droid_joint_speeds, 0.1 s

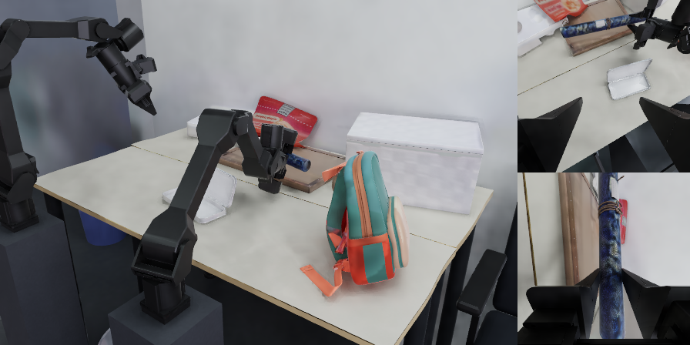R joints 15 145 91 38 -6 -79, 633 -70 97, 90 34 -27, 33 -12 94, 28. L joints -2 90 84 -57 14 23, 373 198 264, 44 -25 -86, -47 -88 2, 85. Camera -426 -775 601, 73 55 -40, 60 -80 0

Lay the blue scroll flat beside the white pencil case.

[-0.01, 0.01, 0.04, -0.08, -0.07, 0.03, 1.00, -0.01, 0.00, -0.03, 0.05, 0.00, -0.02, 0.00]
